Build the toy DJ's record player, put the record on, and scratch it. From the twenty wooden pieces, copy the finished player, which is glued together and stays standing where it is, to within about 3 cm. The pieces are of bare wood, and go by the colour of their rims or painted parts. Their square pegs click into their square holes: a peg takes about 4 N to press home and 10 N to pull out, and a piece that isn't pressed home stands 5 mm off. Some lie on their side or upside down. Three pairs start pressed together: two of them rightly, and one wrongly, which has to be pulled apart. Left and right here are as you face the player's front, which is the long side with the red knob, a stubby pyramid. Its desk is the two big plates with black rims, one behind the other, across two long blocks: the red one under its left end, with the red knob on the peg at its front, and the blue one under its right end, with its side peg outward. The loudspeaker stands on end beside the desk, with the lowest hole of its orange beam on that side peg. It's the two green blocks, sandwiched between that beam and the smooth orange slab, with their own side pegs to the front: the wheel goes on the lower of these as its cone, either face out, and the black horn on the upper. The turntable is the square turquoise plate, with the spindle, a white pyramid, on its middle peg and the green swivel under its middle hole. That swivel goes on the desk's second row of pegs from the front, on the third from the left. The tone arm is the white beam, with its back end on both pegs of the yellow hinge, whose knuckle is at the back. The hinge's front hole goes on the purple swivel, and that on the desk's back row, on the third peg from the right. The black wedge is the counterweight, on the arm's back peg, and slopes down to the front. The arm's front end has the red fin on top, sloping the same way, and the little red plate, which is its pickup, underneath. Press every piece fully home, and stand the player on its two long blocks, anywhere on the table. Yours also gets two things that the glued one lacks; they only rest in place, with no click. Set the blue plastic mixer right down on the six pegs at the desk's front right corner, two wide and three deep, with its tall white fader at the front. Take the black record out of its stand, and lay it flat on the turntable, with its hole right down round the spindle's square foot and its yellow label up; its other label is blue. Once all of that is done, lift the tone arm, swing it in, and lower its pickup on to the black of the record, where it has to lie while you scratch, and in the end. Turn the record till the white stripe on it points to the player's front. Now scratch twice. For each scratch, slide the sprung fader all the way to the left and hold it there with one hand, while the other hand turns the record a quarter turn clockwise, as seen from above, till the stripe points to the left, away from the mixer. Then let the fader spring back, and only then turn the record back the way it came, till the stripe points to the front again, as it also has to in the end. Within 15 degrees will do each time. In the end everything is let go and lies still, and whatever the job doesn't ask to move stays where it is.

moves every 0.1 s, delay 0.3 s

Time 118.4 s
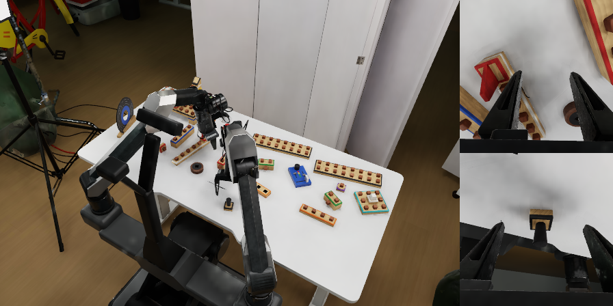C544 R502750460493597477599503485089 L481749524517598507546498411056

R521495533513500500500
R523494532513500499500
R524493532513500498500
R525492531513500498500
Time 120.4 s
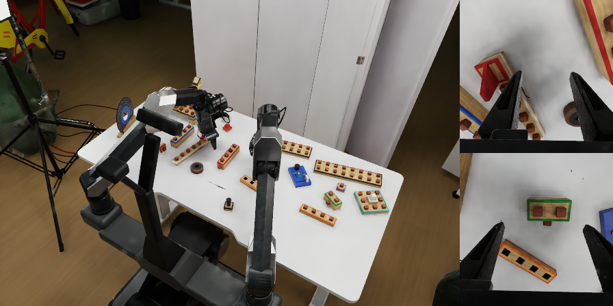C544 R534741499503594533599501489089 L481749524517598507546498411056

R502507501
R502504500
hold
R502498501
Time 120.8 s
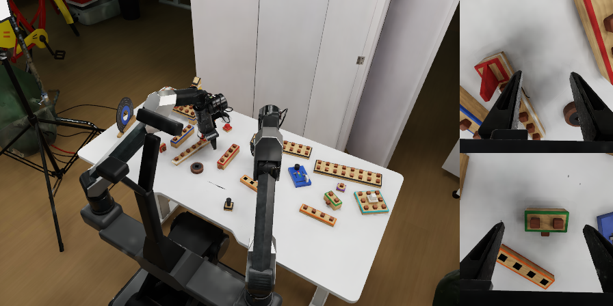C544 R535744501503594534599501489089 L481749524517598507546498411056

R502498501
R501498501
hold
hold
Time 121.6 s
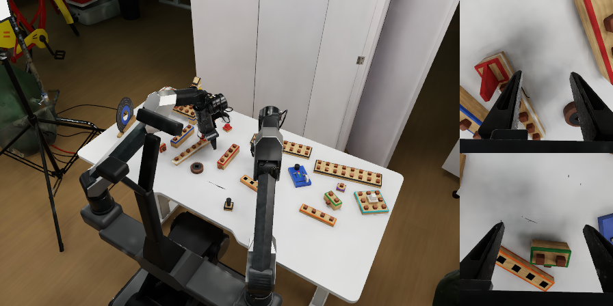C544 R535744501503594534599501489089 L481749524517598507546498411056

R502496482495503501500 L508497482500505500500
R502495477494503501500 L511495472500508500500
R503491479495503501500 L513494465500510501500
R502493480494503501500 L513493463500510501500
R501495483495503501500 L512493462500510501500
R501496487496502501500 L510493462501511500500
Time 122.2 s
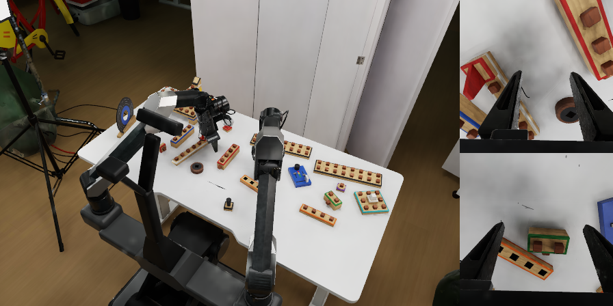C544 R536743493503596527599501486089 L484747516517598506539499408056

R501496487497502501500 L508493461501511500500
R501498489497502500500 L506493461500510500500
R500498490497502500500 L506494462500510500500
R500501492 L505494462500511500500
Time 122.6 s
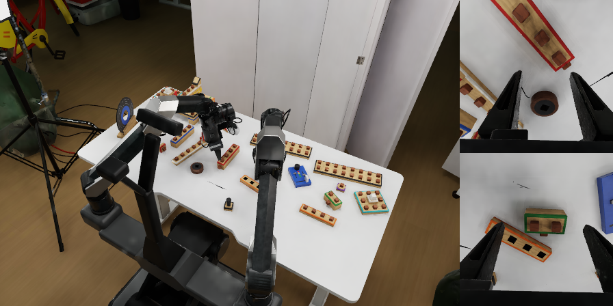C544 R536741488503598520599501483089 L488745502517598504526499404056

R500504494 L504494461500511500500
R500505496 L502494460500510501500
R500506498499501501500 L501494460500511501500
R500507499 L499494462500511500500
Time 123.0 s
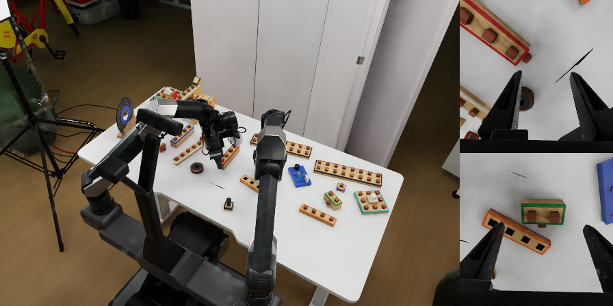C544 R536742485503598518598500482089 L490742488517598501513499401056

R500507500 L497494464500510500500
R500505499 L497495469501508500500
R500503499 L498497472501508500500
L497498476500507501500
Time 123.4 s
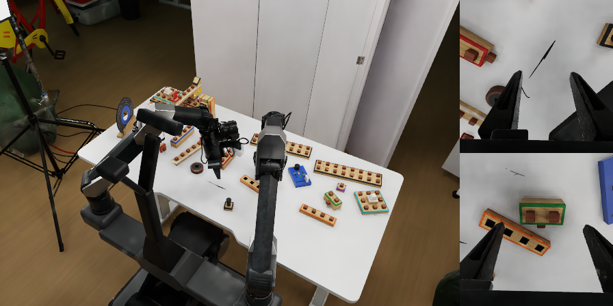C544 R537743484503598518598500482089 L490740474517599499500499400056

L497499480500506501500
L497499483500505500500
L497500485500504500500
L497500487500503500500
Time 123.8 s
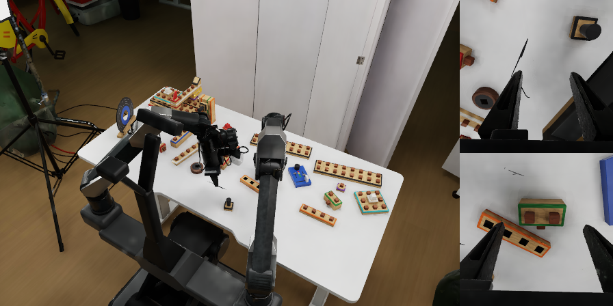C544 R537744484503598517598500482089 L489739465517599498491499400056

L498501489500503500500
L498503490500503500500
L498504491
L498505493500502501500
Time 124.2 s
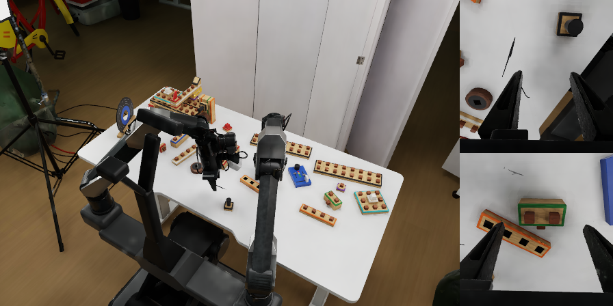C544 R537744484503598517598500481089 L488739461517599497487499401056

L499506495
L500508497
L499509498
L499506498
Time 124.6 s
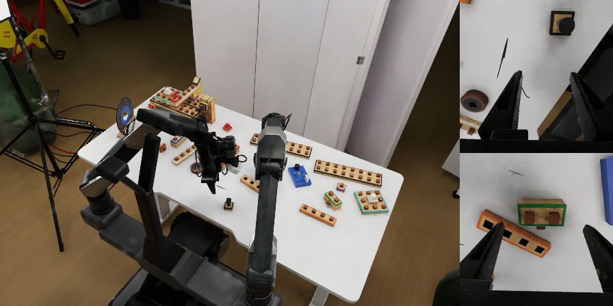C544 R537744484503598517598500481089 L487740459517599497486500401056

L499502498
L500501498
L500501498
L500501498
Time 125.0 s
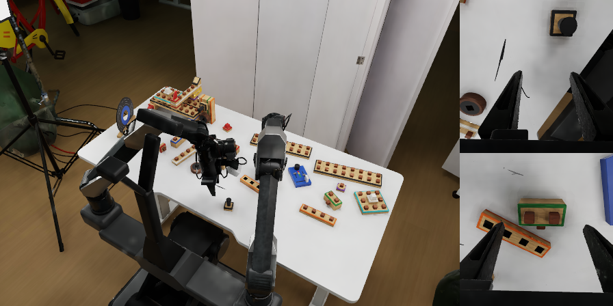C544 R537744484503598517598500481089 L487742459516599497486499401056

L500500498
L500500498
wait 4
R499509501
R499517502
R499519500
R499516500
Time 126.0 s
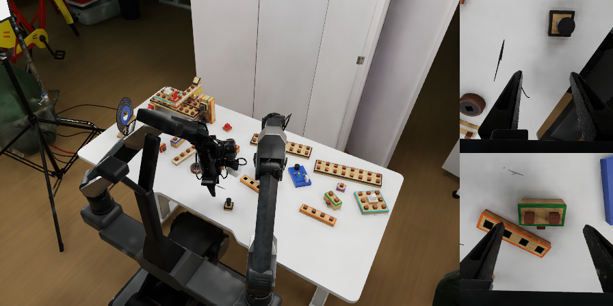C544 R537745485503598518598500481089 L487742458516599497485499401056

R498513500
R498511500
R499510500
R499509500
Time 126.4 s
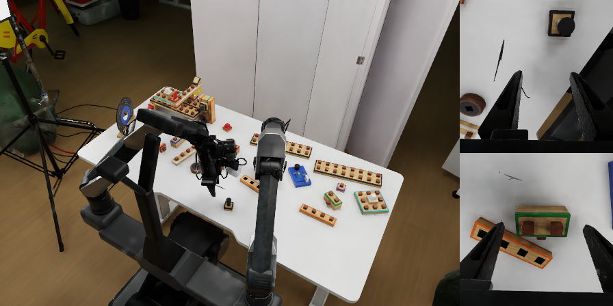C544 R537751485503598518598501481089 L487742458516599497485499401056

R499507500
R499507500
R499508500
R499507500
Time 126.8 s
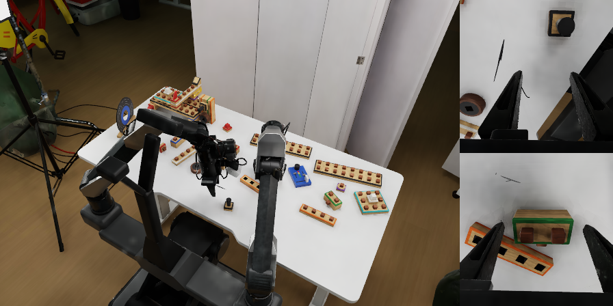C544 R537754485503598518598501481089 L487742458516599497485499401056

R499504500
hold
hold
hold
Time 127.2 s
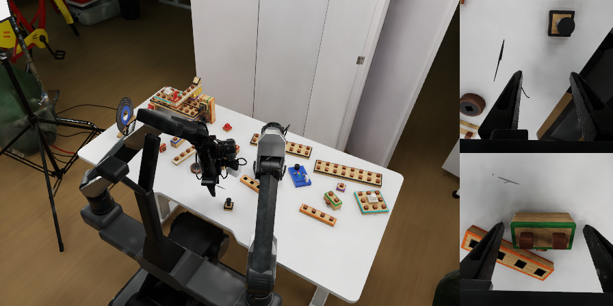C544 R537756485503598518598501481089 L487742458516599497485499401056

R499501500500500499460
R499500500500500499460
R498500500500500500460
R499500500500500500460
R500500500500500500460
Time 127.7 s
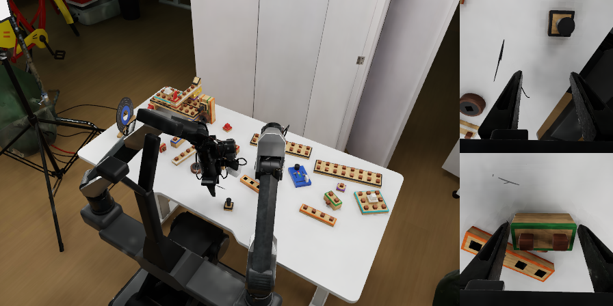C544 R537756485503598518598501481063 L487742458516599497485499401056

R500500499500500500460
hold
hold
hold
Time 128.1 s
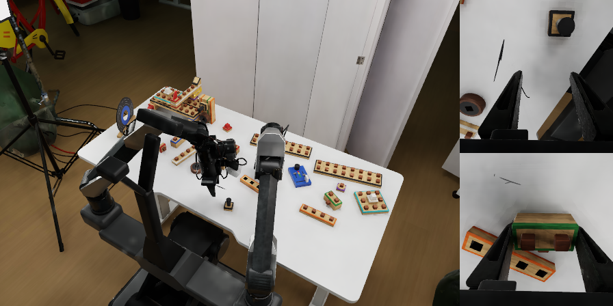C544 R536756485503598518598501480063 L487742458516599497485499401056

hold
R500491500 L508499496
R500482500 L515499493
R499473504502503504490 L519500490
R498469506505507509490 L517503491
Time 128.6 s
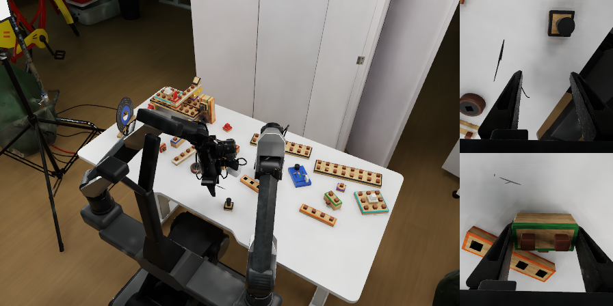C544 R536756485503599517598500480063 L487742458516599497485499401056

R499470506507510512490 L515502491
R501470504507511513490 L513502492
R501470504506510514490 L509504494
R500469504506510514490 L507506495
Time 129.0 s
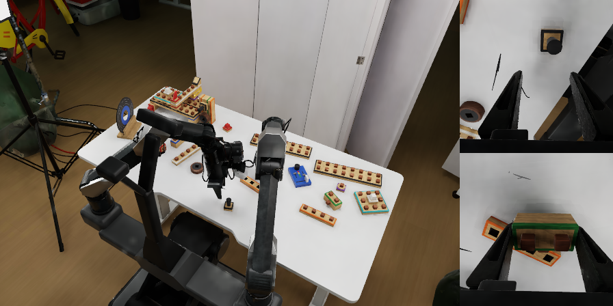C544 R534747486493598520595512473063 L494742454516599496484499401056

R501469504507511514490 L505506497
R501468502507510514490 L504506498
R502478501504506508490 L502505500
R503481501503505506490 L501505500
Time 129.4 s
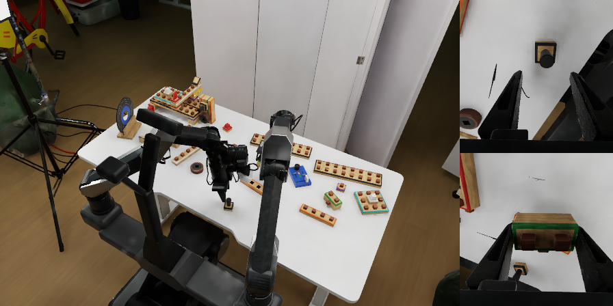C544 R533736487476593528586534461063 L497743452517599496484499401056

R500480501504505509490 L502504500
R501481501504505508490 L500505501
R503484501503504505490 L501503501
R501486501503504506490 L500505501
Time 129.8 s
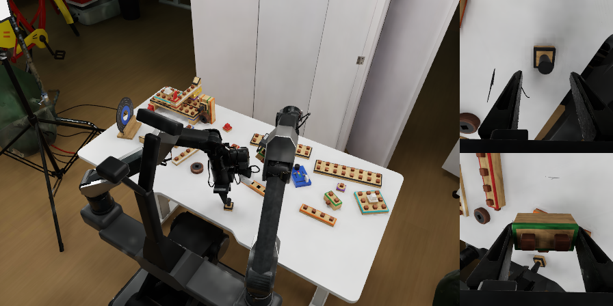C544 R532729487466588534577547456063 L497745451516599496484499401056

R501488500503505507490 L500505501
R502490500503504506490 L500505501
R502496499502502503490
R502502500
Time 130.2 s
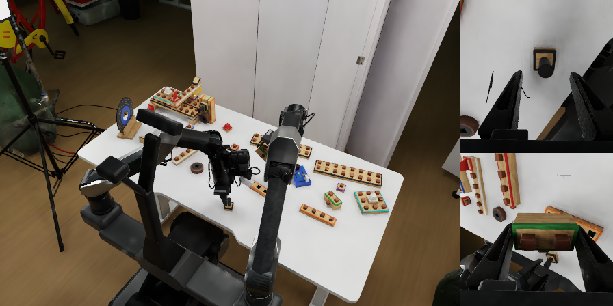C544 R532724487461583539569555453063 L498747451516599496484499401056

R502504500
R502504500
hold
hold
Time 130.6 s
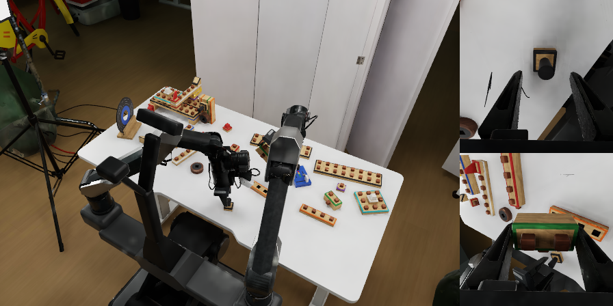C544 R532725487459582540567557452063 L498748451516599496484499401056

R501497501
R501497501
R501498500
hold
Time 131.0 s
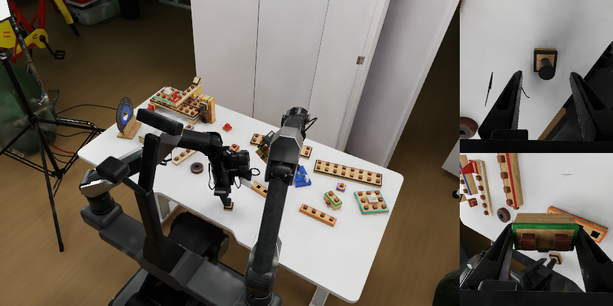C544 R532726486459582540567557452063 L498747451516599497484499401056

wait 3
L500509500501501500500
L501517499
L500520498
L500516499
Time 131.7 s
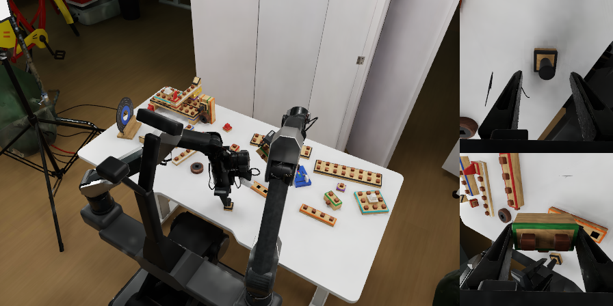C544 R532726486459582541567557453063 L498748452517598497485500401056

L500513500500501500500
L500511500
L499510500
L500507499
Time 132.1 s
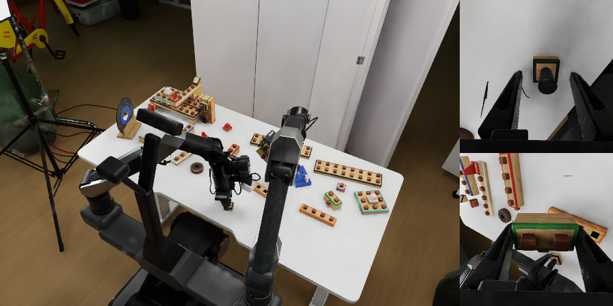C544 R532726486459582541567557453063 L499754451517598497484500401056

L500506499
L500506499
L500507500
L499506500
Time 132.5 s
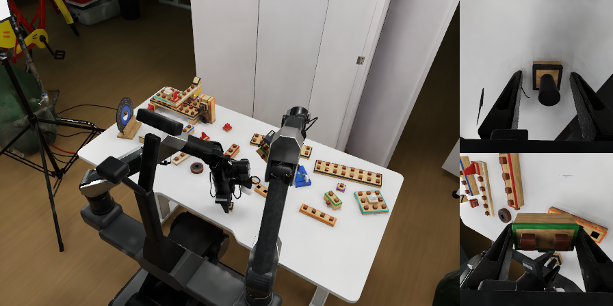C544 R532726486459582541567557453063 L499757451517599497484500401056

L499503500
hold
hold
L500501500500501500460
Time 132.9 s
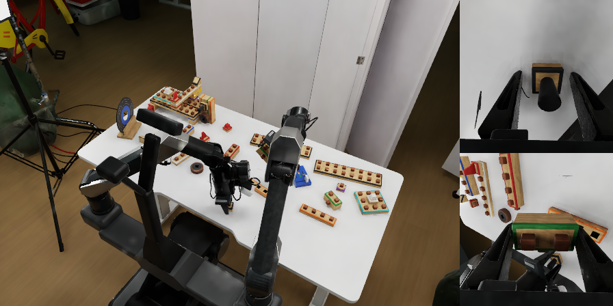C544 R532726486459582541567557453063 L499759451517598497484500401056

L500501500500501500460
L500500500500500500460
L500500500500500500470
L500500500500500500470
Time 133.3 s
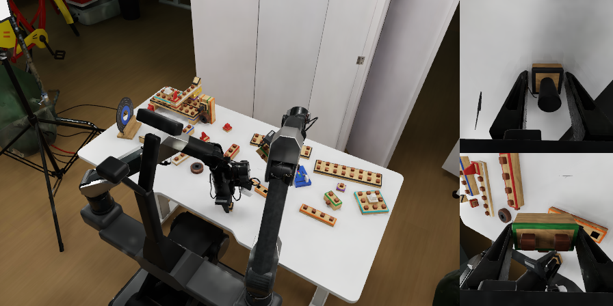C544 R532725486459582541567557453063 L499759451517598497483500401031

L500500500500500500470
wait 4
R505500497496508501490 L501491500
R511500493493515501490 L501481500
R514499491492517501490 L512476502501501492490
R514499491493517501490 L522476506503502485490
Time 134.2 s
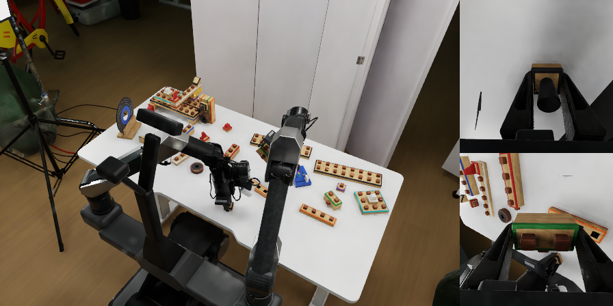C544 R533726486460582541564557448063 L498758451516599497483500401031

R512500492494516501490 L524477509504502482490
R511500492494514501490 L523480510504502481490
R509500493495512501490 L521481511505501481490
R508500494496510501490 L518480513506500481490
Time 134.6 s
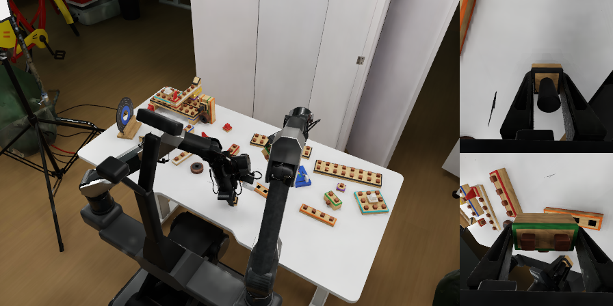C544 R538725483468586541547552428063 L506750452532595500481507402031

R507500494497509500490 L517479512505501481490
R507500495497509500490 L516479512505500481490
R506500495497508500490 L517481514506499481490
R507500495497508500490 L516482513506499482490
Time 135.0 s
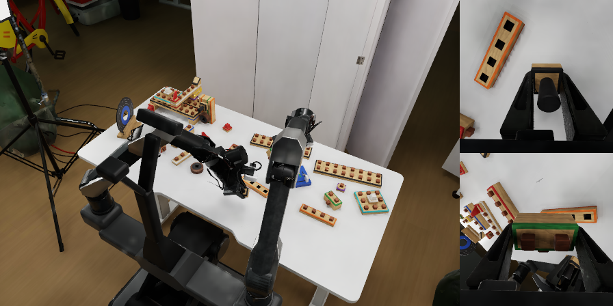C544 R541725481474588540534547419063 L514742455557582505481519404031

R507500495497508501490 L516484513505498482490
R507499495497509501490 L516484513505498481490
R504500496498505500490 L515486514506498481490
R501500498 L514488514506497482490
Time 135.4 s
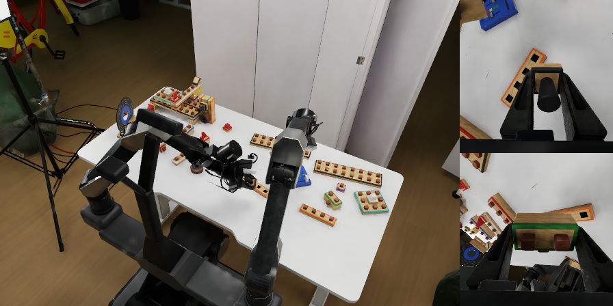C544 R544725479477589540523545414063 L522734460577563512489531405031

L513489514505496482490
L512491514505496482490
L508494515505496483490
L505493515505496484490
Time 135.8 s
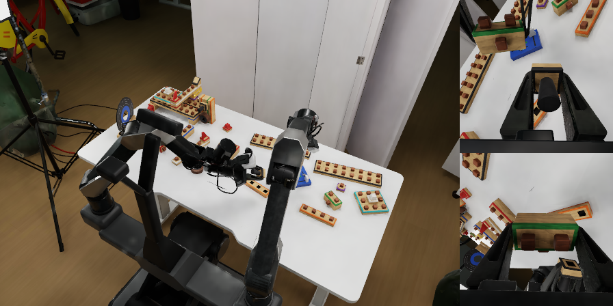C544 R544725478479589539519543412063 L529726464591537518503539408031

L502496511503497490490
L502499510501498494490
L503497510501498494490
L504498510501498496490
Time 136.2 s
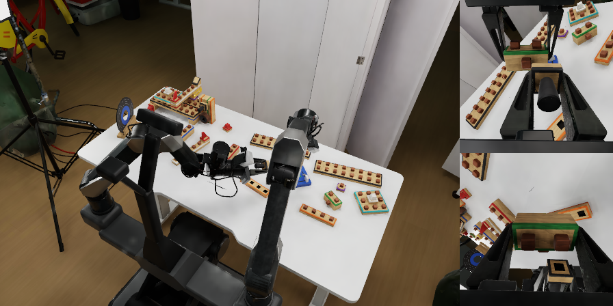C544 R545725478479590539519543412063 L531723468596515524515543411031

L504502509
L505502509
L506500508
L506500508
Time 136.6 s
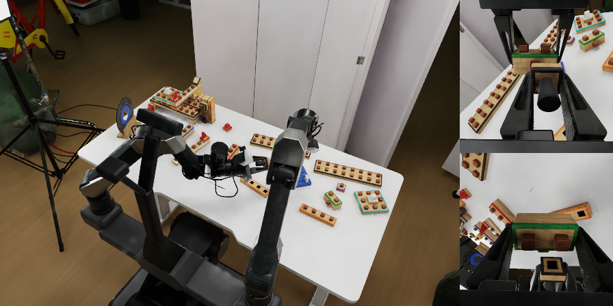C544 R545725478479590539519543412063 L532723470596511525519543412031

L506501507
L504501506
L502500504
L501500502
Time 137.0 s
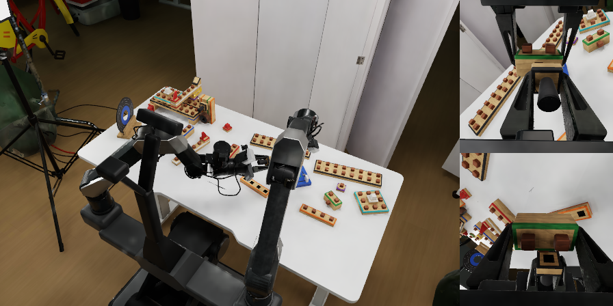C544 R545725478479590539519543412063 L534722473596510526519543412031

L500500502
L500500502
L500500502
hold
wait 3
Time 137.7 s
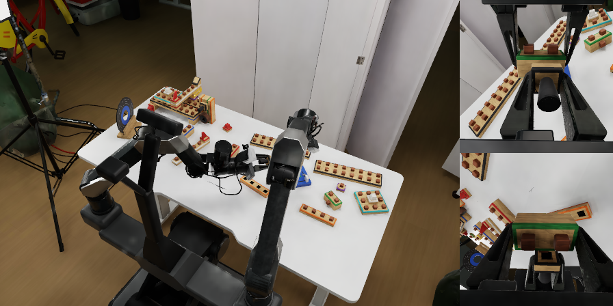C544 R545725478479590539519543412063 L535722473596510526519543412031

hold
L503500502501499500490
L505500504501498501490
L505500505
L504500504
L503501503
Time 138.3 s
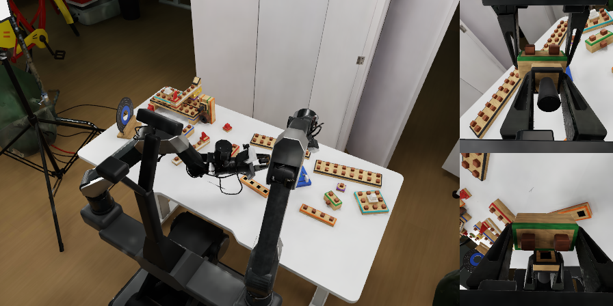C544 R545725478479590539519543412063 L536722474596511527520544412031

L502502502
R499500500 L502502502
R498500499 L502501502
R497499499 L501501502
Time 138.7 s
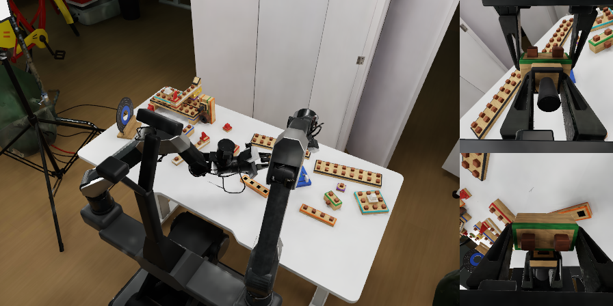C544 R545725478479590539519543412063 L537723475596511528520544412031

R498499499
R499498500
R499498500 L500500502
R499498500 L500500502
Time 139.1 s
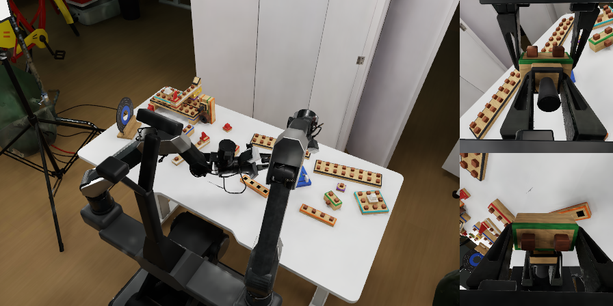C544 R545726478479590539519543412063 L537723475596511527520544412031

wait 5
R496500499499499501490 L503503504500498501490
R493499498499498502490 L506506506501497501490
R491500497499498503490 L504507506501498499490
R488501496498498504490 L501509505501501498490
R489501496498498503490 L499508505500498503490
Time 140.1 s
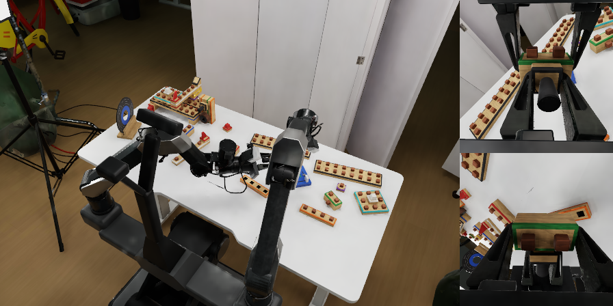C544 R545725478480590540520544412063 L539723476595510529521544413031

R489501496498498504490 L499505505499495508490
R489501496498498503490 L499507504500495505490
R489501496498498503490 L499507504502497499490
R489501496498498503490 L499508504500501500490
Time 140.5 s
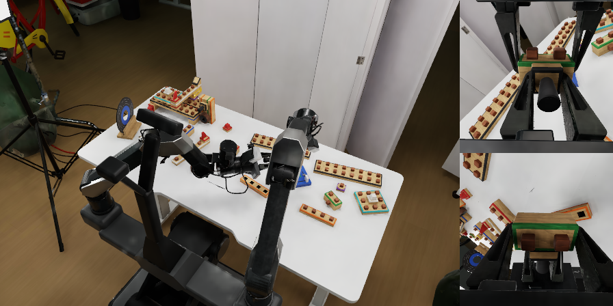C544 R545725478480589540520544412063 L539723476595511530522544413031

R488501495498498504490 L499506503498504502490
R492501497498499503490 L499503503498503502490
R495501498 L499502501
R497501498499499501490 L499500500501499500490
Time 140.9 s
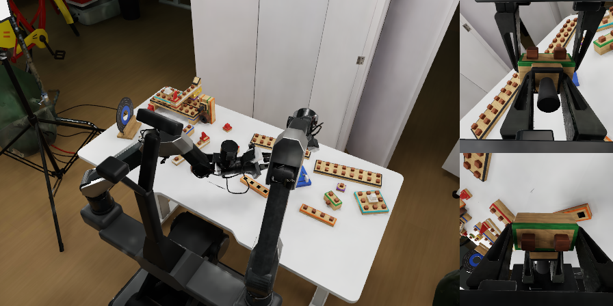C544 R545725478480590540520543412063 L539723476595510528521544413031

R500503499 L499500499
R503503500500500500490 L500499498501498499490
R504503500 L500499497
R503503500 L500499497
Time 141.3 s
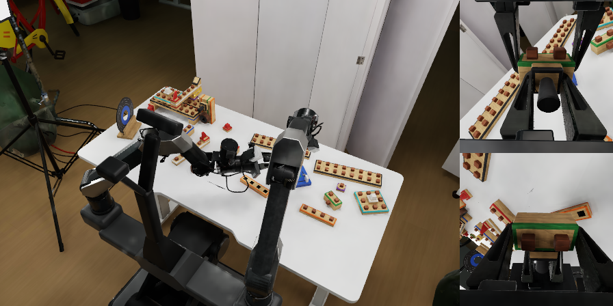C544 R545725478480590540519543412063 L539723476596511528520544413031

R502502499 L499500497
R502502499 L499500497
R502502499 L500499497
R502502499 L500499497
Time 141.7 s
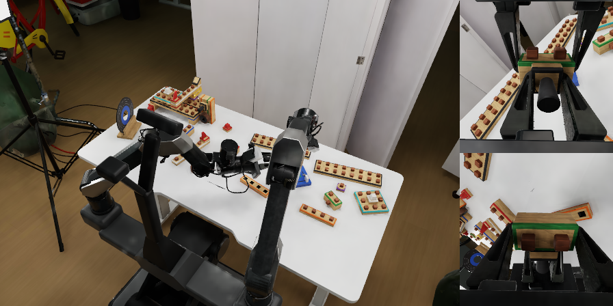C544 R545725478480589540520544412063 L539723476595510529522544413031

R502502499 L500499497
L500499498
hold
hold
L500500499500500500540
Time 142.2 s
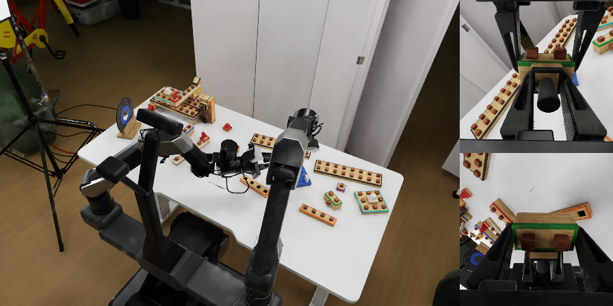C544 R545725478479589540519544412063 L539723476595510529522544413031

L500500499500500500540
L500501499500501500540
R497500501 L500501499500501500521
R497500501 L500501499500500500507
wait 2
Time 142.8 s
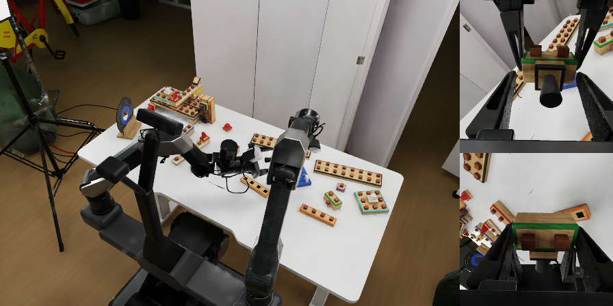C544 R546725478480589540519543412063 L539723476595509530523544413076

hold
hold
L498499499
L496499498
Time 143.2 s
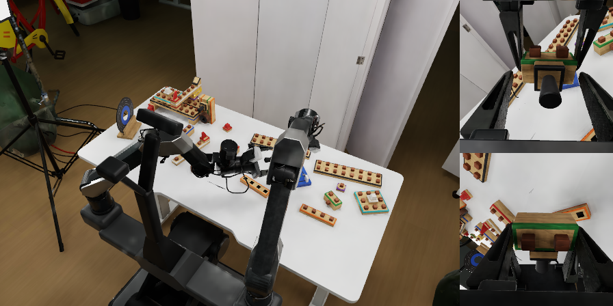C544 R545725478480589540519543412063 L539723476595509530523544413077

L490499496
L485495494
L476490493
L469489492
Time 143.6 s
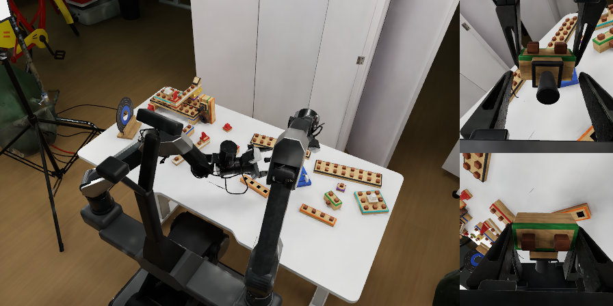C544 R545725478480589540519543412063 L537724476595510530522545413077

R508503497500498496490 L465489496500500501500
R516507494500495494490 L465489499500500503500
R522511486498491491490 L472502510500499510500
R528513480497489487490 L479514519500498516500
